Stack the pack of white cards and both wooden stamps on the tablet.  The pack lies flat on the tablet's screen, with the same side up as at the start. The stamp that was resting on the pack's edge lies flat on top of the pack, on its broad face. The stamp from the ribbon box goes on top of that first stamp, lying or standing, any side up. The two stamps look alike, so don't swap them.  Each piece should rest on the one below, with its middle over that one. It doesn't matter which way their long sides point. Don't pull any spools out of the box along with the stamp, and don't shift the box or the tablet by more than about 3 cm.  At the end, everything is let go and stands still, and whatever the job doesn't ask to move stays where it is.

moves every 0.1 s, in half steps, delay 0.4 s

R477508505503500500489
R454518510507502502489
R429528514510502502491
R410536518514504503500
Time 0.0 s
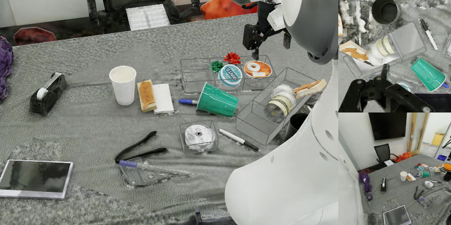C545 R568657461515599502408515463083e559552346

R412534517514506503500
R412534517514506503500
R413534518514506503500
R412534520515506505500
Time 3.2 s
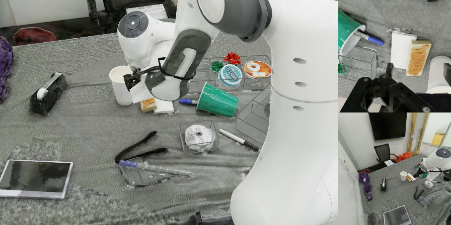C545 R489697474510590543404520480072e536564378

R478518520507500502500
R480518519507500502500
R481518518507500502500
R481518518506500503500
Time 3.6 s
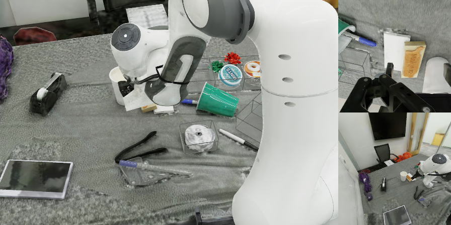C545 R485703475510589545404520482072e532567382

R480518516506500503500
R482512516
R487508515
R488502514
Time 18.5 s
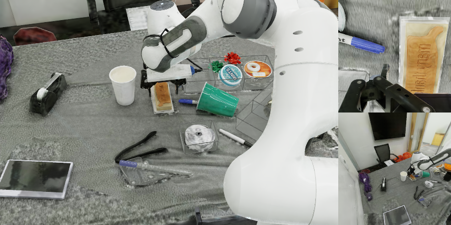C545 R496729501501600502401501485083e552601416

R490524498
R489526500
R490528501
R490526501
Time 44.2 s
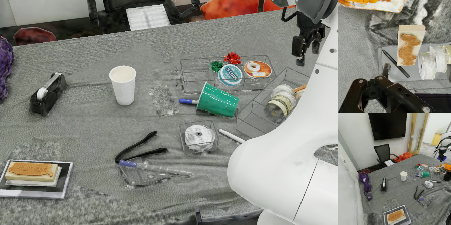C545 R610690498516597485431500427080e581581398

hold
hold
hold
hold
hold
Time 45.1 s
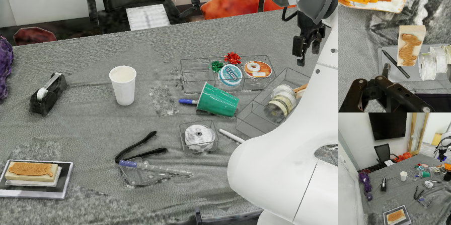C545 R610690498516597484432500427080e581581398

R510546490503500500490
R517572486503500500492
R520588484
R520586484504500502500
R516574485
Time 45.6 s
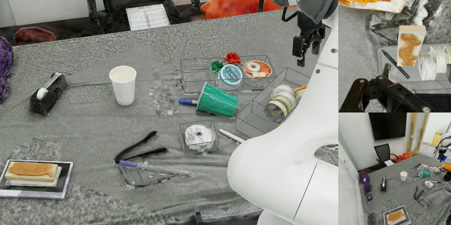C545 R610691498516597484432499427075e582582399

R512560489
R509546492506502497500
R507536493506502497500
R506530495506502497500
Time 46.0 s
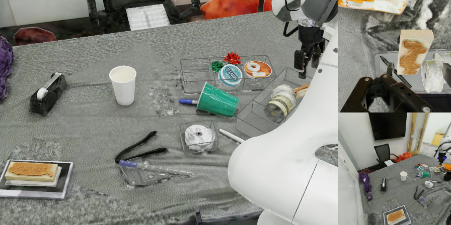C545 R613702496515597484432498427070e584585400

R506526495506502497500
R506524495
R504522493
R506522492
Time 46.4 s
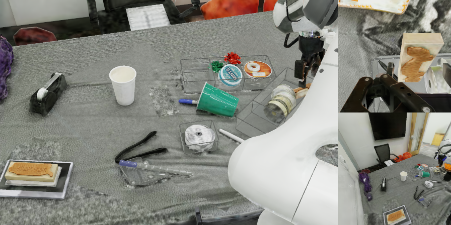C545 R614710495514598484432498427070e586588402

R504522493
R504516493
R504512496
R503506497503504497500
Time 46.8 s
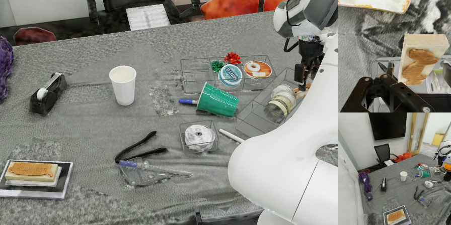C545 R614713494514598485432498426070e587589402

R503504497503504497500
R503502497504504496500
R503502497504504496500
R503502497504504496500
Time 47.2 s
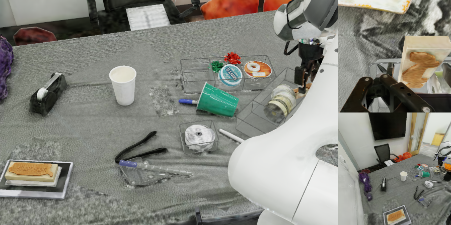C545 R615715494514598484433498426070e587590403

R503502497503504497500
R503502497504504499500
R502502496
R500502497
R499502496
R499502496
R499502496
R499502496
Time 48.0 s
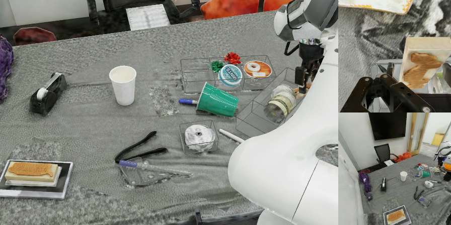C545 R615715494515598485433499426070e587590403

R499502496
R497502494
R497500494
R497496494
R499494496
R500492497
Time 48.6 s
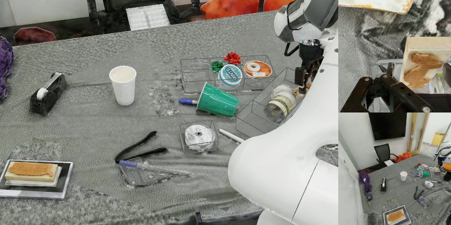C545 R615715494515598486432499427070e587590403

R500492497
R499492499
R497492497
R497492497
R497492497500500497460
R497492497500500497460
R497492497500500497460
R499490496500500497460
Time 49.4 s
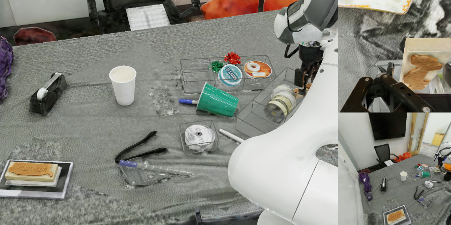C545 R615716494515598486432500427070e587590403

R500490497500500497460
R500490497500500497460
R500490497499500499460
R500490497
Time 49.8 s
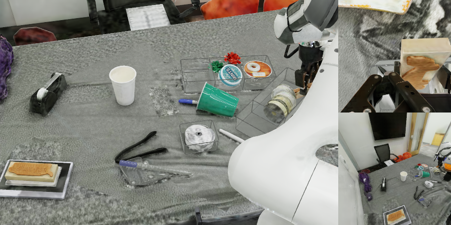C545 R615716494515598486431500427053e587590402

R500490497
R500490497
R500490497
R500490497
R500492497
R499496496
R497498494
R497500494
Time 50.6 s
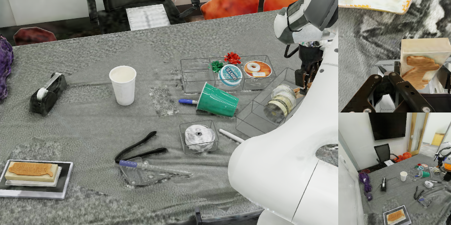C545 R615716494515598486431500427052e587590402

R497500494
R499500496
R499500496
R499500496
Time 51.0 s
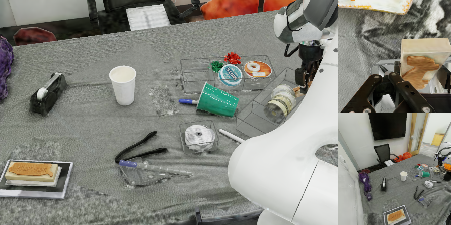C545 R615715494515598486432501427052e587589402

R499500496
R499500496
R499500496
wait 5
R499480501
R499460501
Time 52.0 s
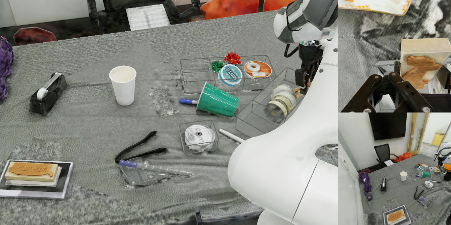C545 R615715493515598486432500427052e587589402

R497428500
R494402500
R476378495503496503490
R458364487504494507490
R429370473505488512490
R408378460508484514490
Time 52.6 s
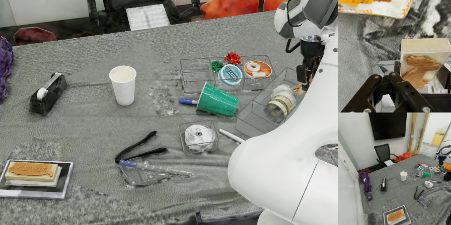C545 R616710493516598485431501428052e585586401

R403414451508484514490
R404442447507484513490
R410466447507484513490
R436484464507486510490
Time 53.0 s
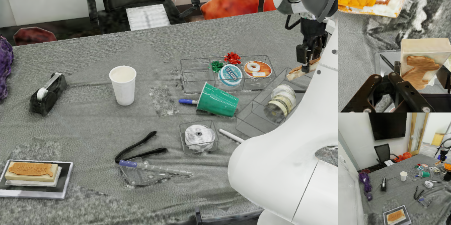C545 R609690494515598488431501427052e581577394

R437494471510488510490
R434500474510488510490
R422502472511486512490
R437500479511488509490
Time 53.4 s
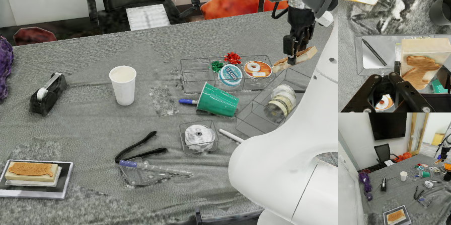C545 R594680487510599490435499424052e575567385

R434496479511488509490
R430494478511488509490
R420494476512486510490
R437496482511488509490
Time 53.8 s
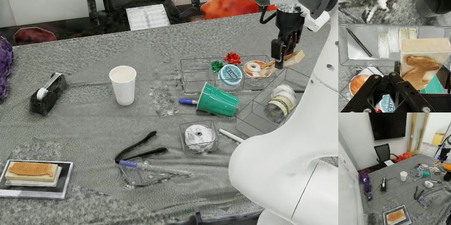C545 R584680482506599492438497422052e571563380

R436494481512488508490
R431494482512488508490
R420494479512486510490
R435494486511488506490
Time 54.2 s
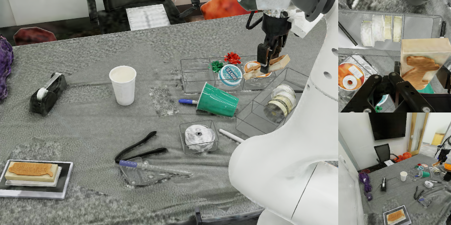C545 R572680477503600494440497420052e567560375

R431492485511488506490
R428492485512488508490
R416494483514486509490
R434492488512488508490
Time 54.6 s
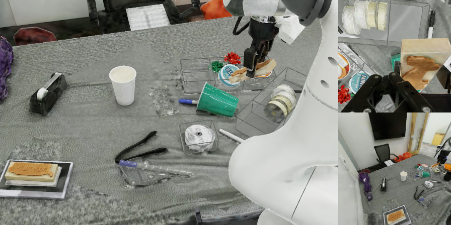C545 R561680473499600496443496418052e562558371

R430492486511488506490
R427490486512488508490
R417492484514486509490
R432492489514488506490
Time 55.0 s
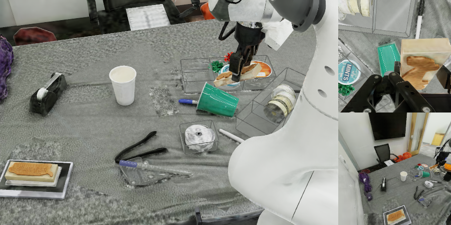C545 R550681469496600498446496416052e558556367

R431492488513488505490
R427490486514486506490
R416490486514486509490
R432490492512488508490
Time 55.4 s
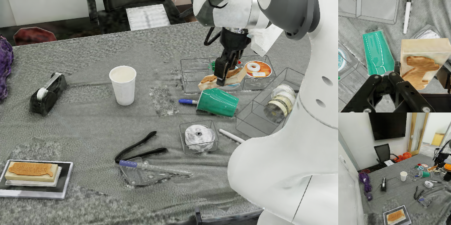C545 R539681464492600500449496414052e554555363

R431490490513488505490
R425490490514488506490
R414492487514486509490
R430492492512488508490
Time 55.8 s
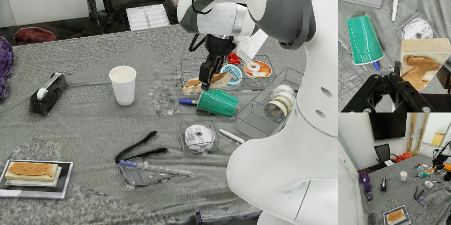C545 R528681460489599503452497412052e550554359

R428492490511488506490
R425490490512488508490
R413490488511488509490
R428490493511488509490
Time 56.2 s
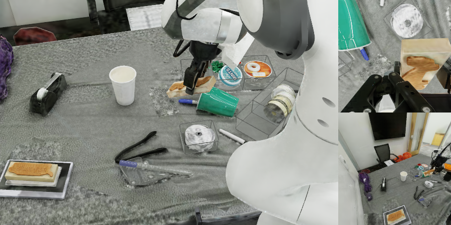C545 R516681456485599505455497411052e547554355

R424490492511488509490
R421490492511488509490
R411492487510488510490
R425492493510488507490
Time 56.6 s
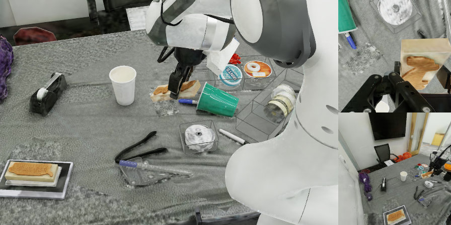C545 R506681452482598506458497409052e545553353

R421492492511488509490
R418492491510490510490
R406492487509490513490
R421492492510490510490
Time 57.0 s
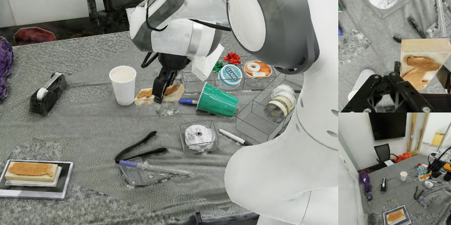C545 R495680448478597506461497408052e543553351

R417494493508490512490
R411496493508490512490e503502527
R400496489507490513490
R412496494507492513490
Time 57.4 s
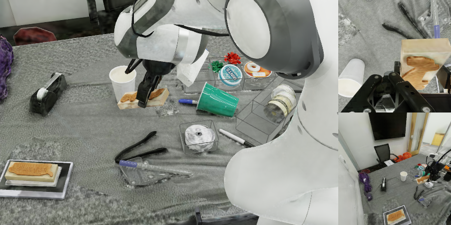C545 R484680443475596507465498406052e542554350

R408496495505494514490
R404494497505494514490
R393494493504494516490
R402492498502496514490
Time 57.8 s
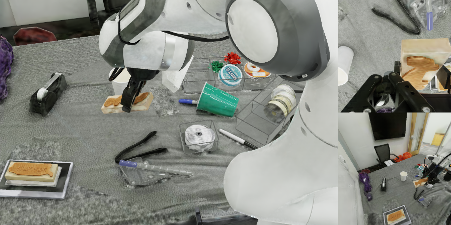C545 R474680439471596508470499405052e542554350

R395492496504494516490
R393490496504494516490
R383490492505492517490
R398490496502494514490
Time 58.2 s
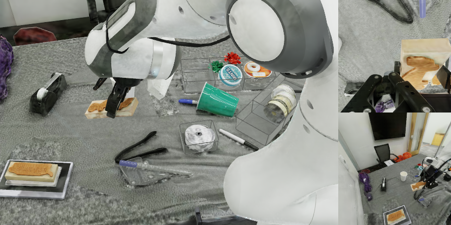C545 R464680435468594508473499404052e541554352

R395492496502492514490
R393492496504492516490
R381492493505492517490
R395492496504494516490
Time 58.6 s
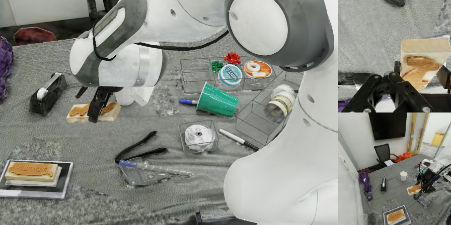C545 R453680431464593508476499403052e540555356

R396502493502494517490
R394510495502492517490
R387520496504492519490
R402516501501494516490
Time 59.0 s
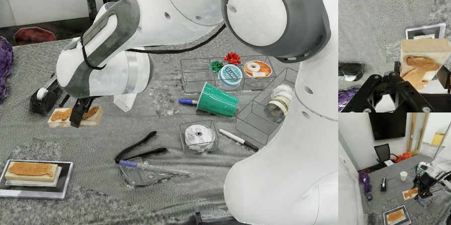C545 R442681427460591508479500402052e539556361

R405532501501492516490
R409544502502492517490
R407558502504492519490
R419550504502494517490
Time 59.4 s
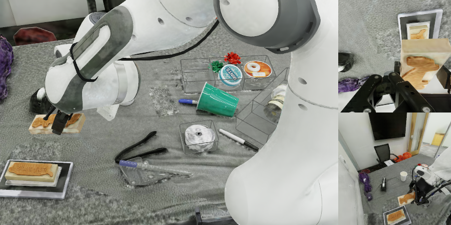C545 R431683422456589508483500402052e536559368

R423558506501494516490
R427564510502494517490
R426574512504492519490
R434562512504492516490
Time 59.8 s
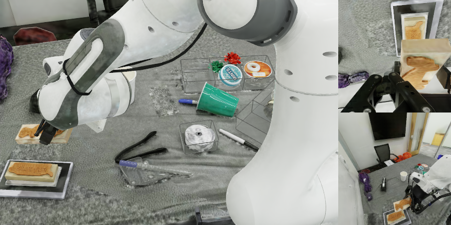C545 R422689419452587507487501401052e531564376

R437566515504492516490
R441562516505492514490
R444558519505492514490
R448552518507492513490
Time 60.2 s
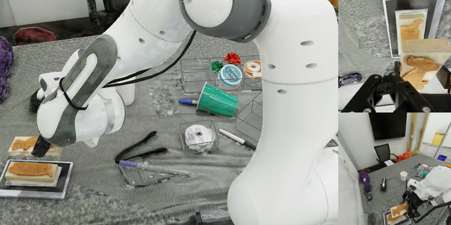C545 R417699417448585505489499401052e526571385

R453538520507494513490
R460530521507496510490
R462524521507496510490
R465522521505498509490
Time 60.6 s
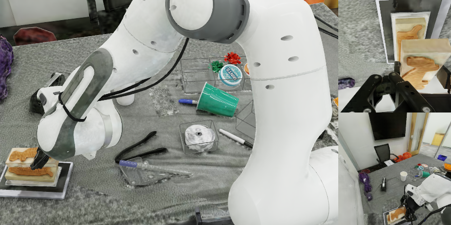C545 R413708416445584504491499400052e522579392

R468520522505498509490
R468520522507498507490
R471520522507498507490
R470518520507498507490
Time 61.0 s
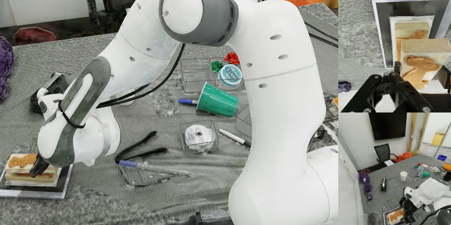C545 R411714415444583503492499400052e520584396

R471514519507498507490
R472508520507496507490
R474504522507496507490
R474500522507498507490
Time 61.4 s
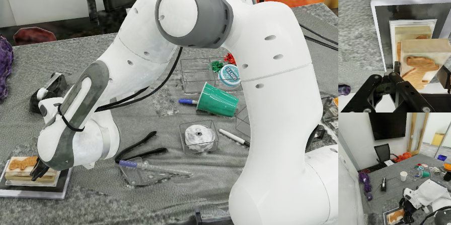C545 R410717416444583503492499400052e518587397

R474500522505498509490
R475500520505498509490
R475500520505498509490
R475500520505498509490
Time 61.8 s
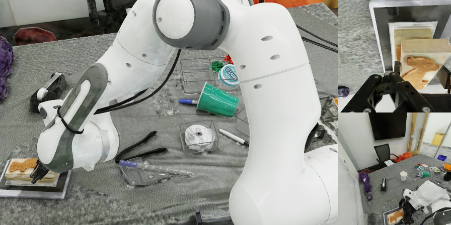C545 R410718415444583503493499400052e518588397

R475498520507498507490
R475498520507498507490
R475498520507498507490
R475498520507498507490
R475498520507498507490
R475498520507498507490
R480500516504498507490
R485502511
R491504505
R496500504
hold
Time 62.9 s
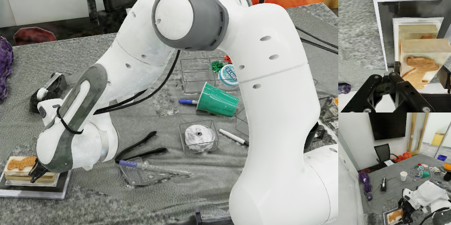C545 R408718417443582505493501400052e517589398

R499496501
R500496500
hold
hold
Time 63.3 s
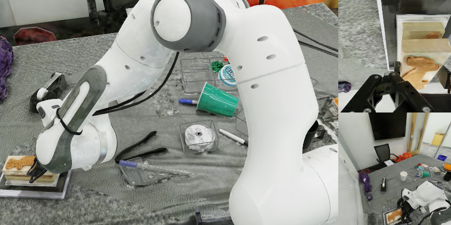C545 R407719418441581505493501400052e517591399

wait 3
R499502501
R497508503
R497510503
R496514501
R496516501
R497514503
R499516501
R500522500
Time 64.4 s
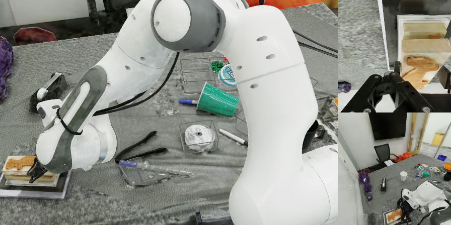C545 R407719418441581505493501400052e517592400

R500522500
R503528500
R500500500500500500490
R500500500
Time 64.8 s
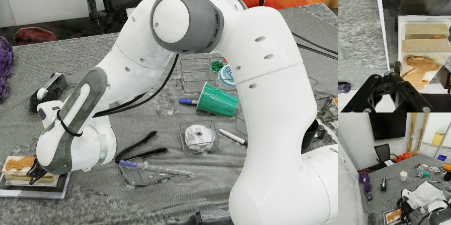C545 R406720418441580505493502400052e516593401

hold
hold
R500500500500500500524
R500500500500500500524
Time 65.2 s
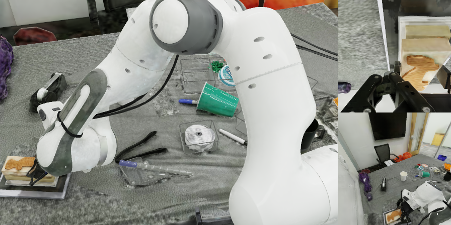C545 R406721418440580506493502400052e516594401

R500500500500500500524
R501500499500500500518
R501500499500500500510
hold
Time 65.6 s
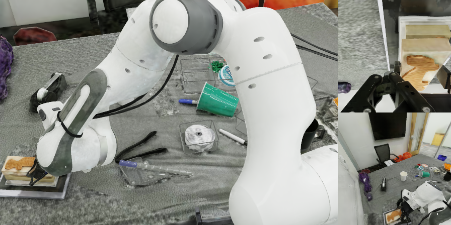C545 R406721419440580506493502400055e516594401

hold
hold
hold
hold
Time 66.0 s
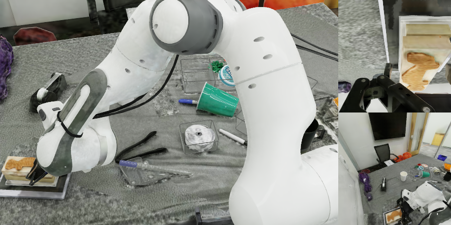C545 R406721419440580506493502400076e516594401

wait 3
R501480499
R501458499
R503426500
R507400502
R514382498
R521374494497500491500
R526386490496500490500
R530402488496502490500
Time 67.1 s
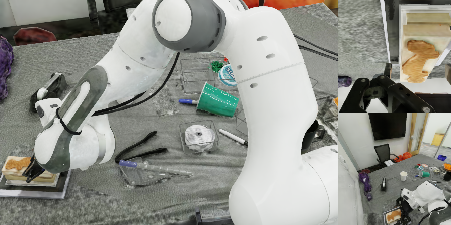C545 R404716419438578506493502400076e518592400

R530436488496504490500
R529468487495504491500
R526488487495504491500
R522498488495504494500
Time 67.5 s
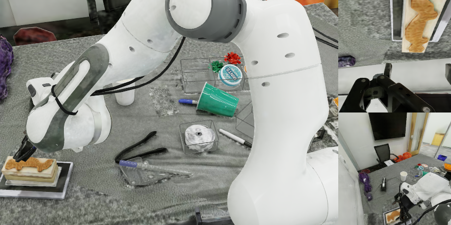C545 R402699420437578506495503400076e522582395

R519498491495504494500
R517496492495506494500
R514494492496504496500
R514492492496504496500
